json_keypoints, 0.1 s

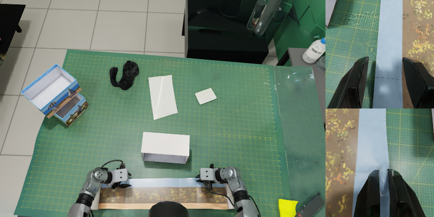R 269 -125 17, -6 70 -71, 100 7 -1, 9. L 233 184 35, 8 -70 -71, -99 -13 1, 40. Camera 52 38 1151, 44 2 -90, 8 -100 2
{"right": {"points": [275.5, -209.3, 102.7, 254.4, -126.3, 17.5, 283.2, -124.2, 17.3]}, "left": {"points": [223.4, 267.9, 120.6, 203.9, 180.0, 35.9, 263.0, 187.9, 35.1]}}

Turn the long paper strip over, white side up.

{"right": {"points": [275.7, -209.4, 102.6, 258.8, -125.9, 17.5, 278.8, -124.4, 17.3]}, "left": {"points": [225.6, 259.4, 119.4, 205.1, 172.2, 33.8, 265.8, 179.9, 33.3]}}
